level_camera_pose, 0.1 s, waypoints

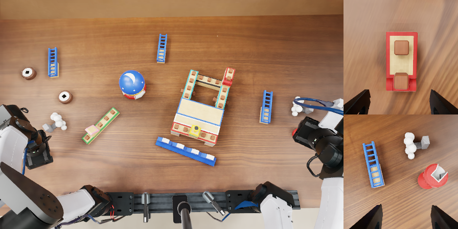R 390 585 147, 27 82 51, 89 -1 -45, 47. L -433 725 89, -30 94 -14, -42 0 91, 54. Camera 780, 0 95 30, 100 0 0
R597646287527582551589499455047 L392681272470594486458500591054

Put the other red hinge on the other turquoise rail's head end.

R598646287526582550589499455047 L390685270470594486459500591055
